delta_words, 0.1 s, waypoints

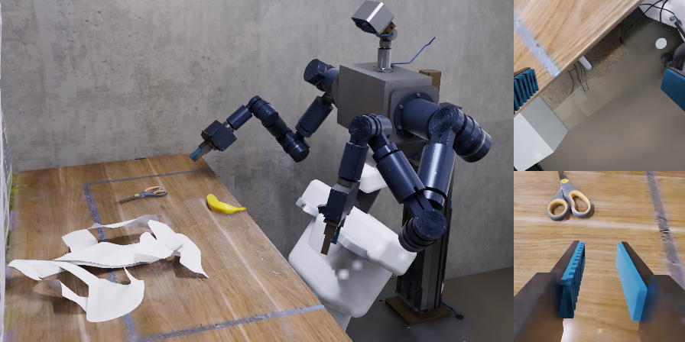R -231 727 2140, -74 59 -31, -39 0 92, 23. L 184 703 1389, -23 97 -10, 34 17 92, 92. Camera 825, 0 34 94, 100 0 0

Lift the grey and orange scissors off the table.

R left 86 up 3 near 41 tipaway 3 ccw 1 tipright 6 close 1 L right 0 close 1
